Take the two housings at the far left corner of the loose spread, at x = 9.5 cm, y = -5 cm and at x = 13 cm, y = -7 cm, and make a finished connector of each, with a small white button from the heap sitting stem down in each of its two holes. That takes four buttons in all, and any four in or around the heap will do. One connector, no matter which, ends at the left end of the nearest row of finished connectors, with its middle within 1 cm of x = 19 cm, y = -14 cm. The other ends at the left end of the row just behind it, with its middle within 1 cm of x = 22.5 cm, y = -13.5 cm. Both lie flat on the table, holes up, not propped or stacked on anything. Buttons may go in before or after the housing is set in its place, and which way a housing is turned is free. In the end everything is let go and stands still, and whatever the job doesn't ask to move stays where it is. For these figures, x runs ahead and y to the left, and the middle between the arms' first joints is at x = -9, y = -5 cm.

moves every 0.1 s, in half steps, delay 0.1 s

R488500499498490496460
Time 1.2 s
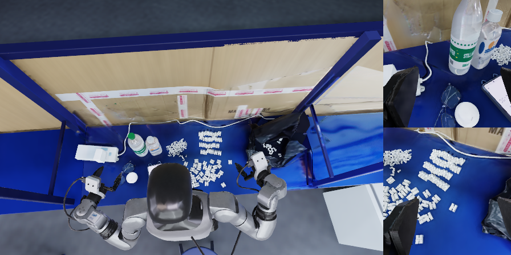C566 R550710302458558570588507547080e559704240 L414716295529532590595498470080e435720230

R474502500498478494460
R450504499497458486460
R434506497495446482473
R408512496496432478485e531460522
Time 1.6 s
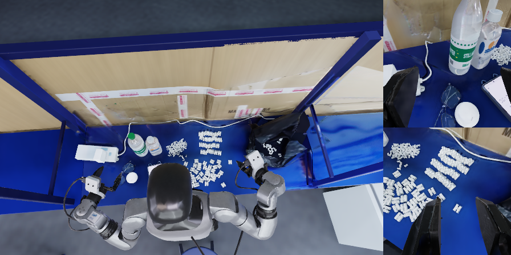C566 R546711302451561562580503560029e560702241 L414716295529532590595498470080e435720230

R386518496494426477495e535458543
R364528495494422477500
R356536492494422477500
R359554486490426477500
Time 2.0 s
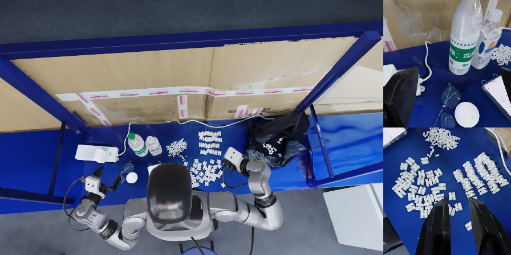C566 R527713303440571537546493588020e566695252 L414716295529532590595498470080e435720230

R363568482486428477500
R375590477480430475500
R388606474478430470500e434496648
R417616478482436469500e428506613
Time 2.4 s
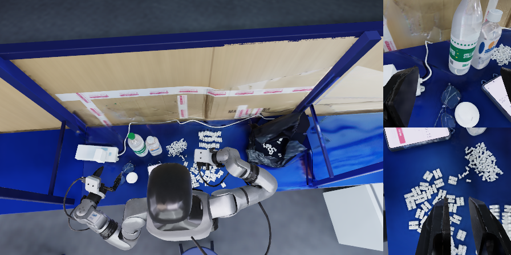C566 R503722303440579506500492600020e563692278 L414716295529532590595498470080e435720230

R437616482486440471500
R461608489492454477500
R472596500499464484500
R488578503503480492500
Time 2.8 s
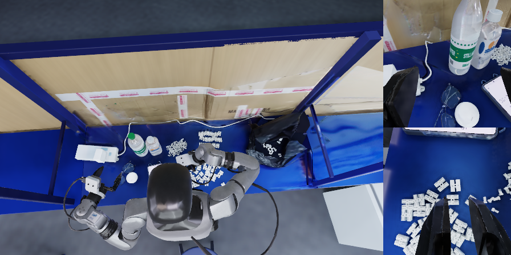C566 R492740300454587481467504594020e551695293 L414716295529532590595498470080e435720230

R491562507504490496500
R493532508506496500500
R493508510506498502500
R493494508506498502500
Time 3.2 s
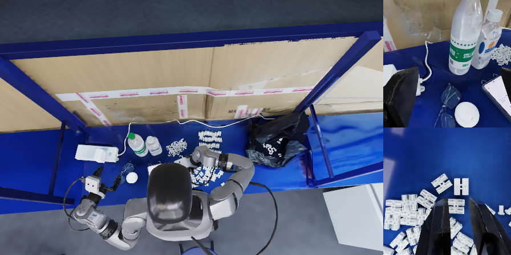C566 R492751300458588478462506592020e548699294 L414716295529532590595498470080e435720230

R493492508
R493490508
R493490508
R494492506
R496494506
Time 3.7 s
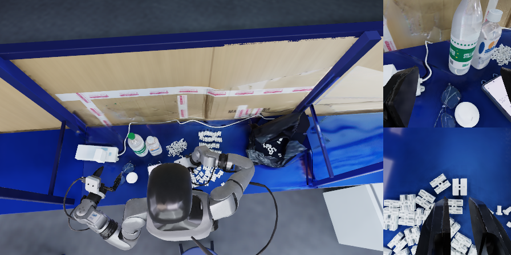C566 R491751300458588478461504592020e548699294 L414716295529532590595498470080e435720230

R496496504
R496496504
hold
hold
